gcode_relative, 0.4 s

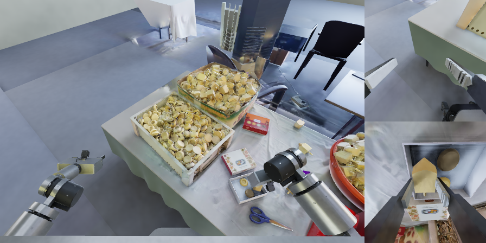R 392 -333 50, 14 3 -99, -28 96 -1, 33. L 508 428 76, 74 2 -67, 0 -100 -2, 78. Base. Camera 80 -1 812, 67 1 -75, 0 -100 -1

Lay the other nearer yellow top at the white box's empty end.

T1 G91 G1 X-0.1 Y-0.9 Z-2.3 A0.0 B0.0 C0.0 S47.9
